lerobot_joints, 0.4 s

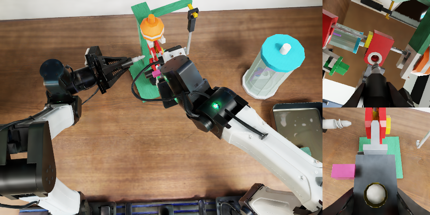R joints 41 79 69 -36 15 16, 326 -24 255, 68 25 -69, 34 -94 -1, 38. L joints 1 100 44 58 71 -114, 387 99 244, 35 -94 2, 36 15 92, 22. Camera -1 5 890, 36 0 -93, -4 -100 -1
{"right_j1.pos": 40.7, "right_j2.pos": 79.1, "right_j3.pos": 69.2, "right_j4.pos": -35.8, "right_j5.pos": 15.1, "right_j6.pos": 15.9, "right_grip.pos": 41, "left_j1.pos": 1.0, "left_j2.pos": 99.7, "left_j3.pos": 44.1, "left_j4.pos": 58.3, "left_j5.pos": 71.3, "left_j6.pos": -113.9, "left_grip.pos": 24}

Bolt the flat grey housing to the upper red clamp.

{"right_j1.pos": 40.7, "right_j2.pos": 80.9, "right_j3.pos": 69.4, "right_j4.pos": -35.9, "right_j5.pos": 15.4, "right_j6.pos": 15.6, "right_grip.pos": 0, "left_j1.pos": 0.2, "left_j2.pos": 99.5, "left_j3.pos": 44.0, "left_j4.pos": 58.4, "left_j5.pos": 71.0, "left_j6.pos": -112.8, "left_grip.pos": 0}
